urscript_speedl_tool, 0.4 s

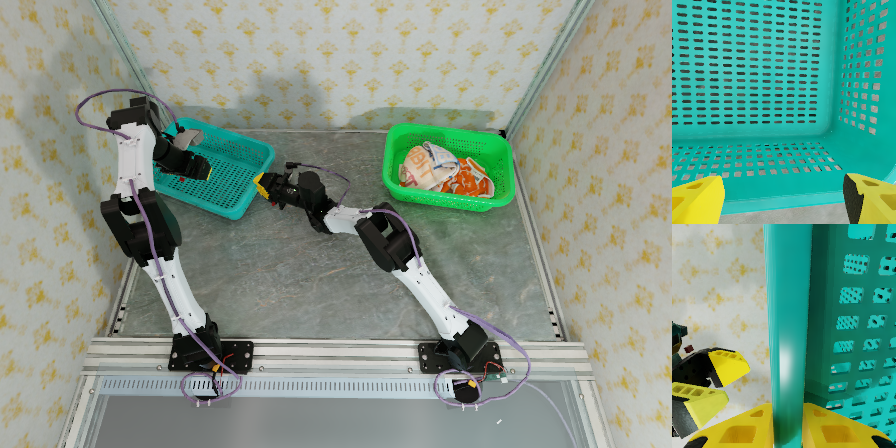R -221 859 628, -92 0 39, 0 100 0, 13. L -373 788 606, 28 94 21, 92 -20 -32, 61. Camera 956, 0 87 50, 100 0 0

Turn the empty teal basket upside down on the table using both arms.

speedl(in_tool([-0.027, -0.013, -0.109, -0.05, -0.03, -0.01]), a=5) # right
rq_move(255) # right
speedl(in_tool([0.000, 0.000, 0.000, 0.00, 0.00, 0.00]), a=5) # left
rq_move(89) # left
